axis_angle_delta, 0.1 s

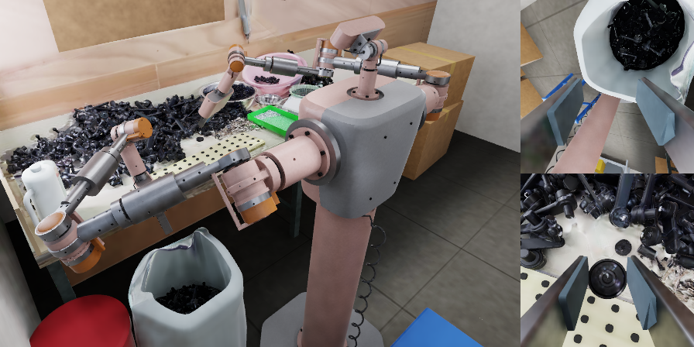R 635 97 109, 49 22 -84, 40 -92 -1, 32. L 288 461 19, -37 -11 -92, 91 -22 -34, 47. Camera -487 752 740, 63 -53 -56, -64 -77 0

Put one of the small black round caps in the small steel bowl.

right position: 1.4 -2.8 0.1; rotation: 0.02 0.00 -1.00 2.3; gripper: 2.9
left position: -0.2 0.0 -0.1; rotation: 0.00 0.94 -0.35 0.4; gripper: 4.6
